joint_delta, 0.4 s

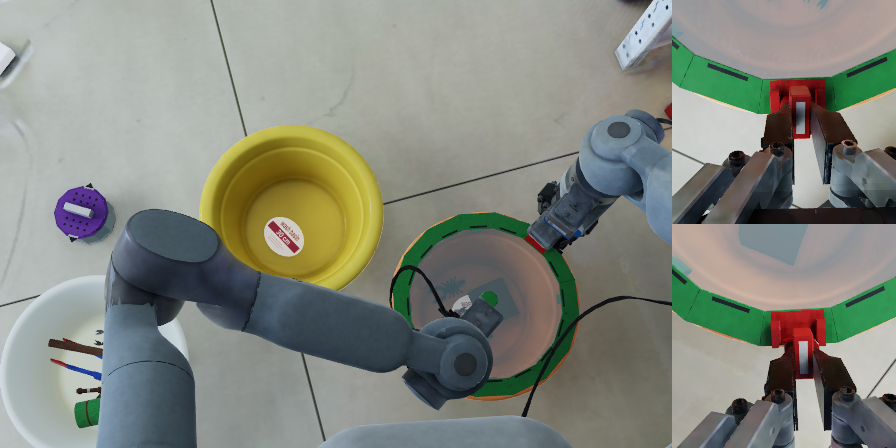R joints -11 35 -54 86 -20 12 -64, 391 -297 147, -8 8 -99, 71 70 -1, 12. L joints 6 -84 83 -101 -129 26 -72, 192 -99 144, 4 -4 -100, -71 -70 0, 12. Camera 112 53 1433, 23 -1 -97, -6 -100 0

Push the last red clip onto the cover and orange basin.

R495500498517499488500488 L500500500500500500500488
